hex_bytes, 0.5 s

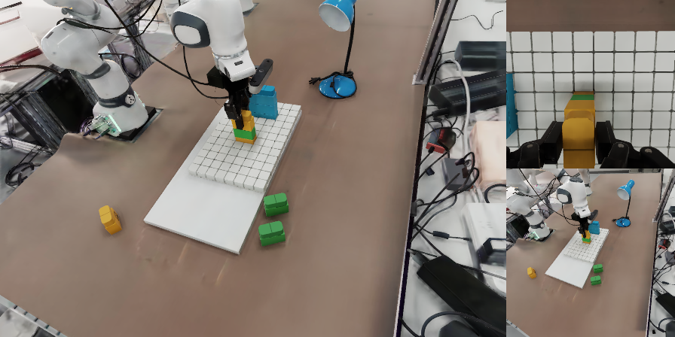R -105 597 715, 0 100 0, -37 0 -93, 31. Camera 722, -9 75 65, 99 12 0

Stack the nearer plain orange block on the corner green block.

8047FD883800800800EAC
